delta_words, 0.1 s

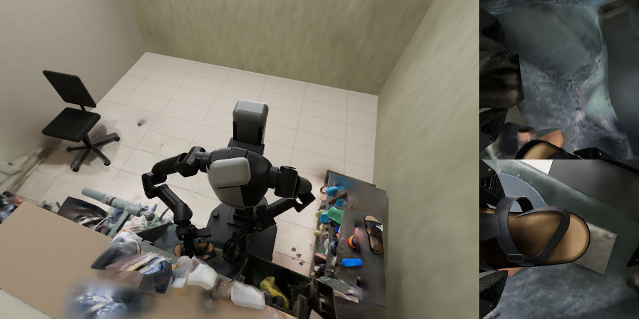R -267 1452 395, 5 99 -13, 11 -14 -98, 83. L -63 1462 350, -52 59 -62, -73 6 68, 72. Camera 1533, 0 81 59, 100 0 0

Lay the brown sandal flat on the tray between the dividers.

R close 27 L left 17 down 12 near 19 cw 3 close 41
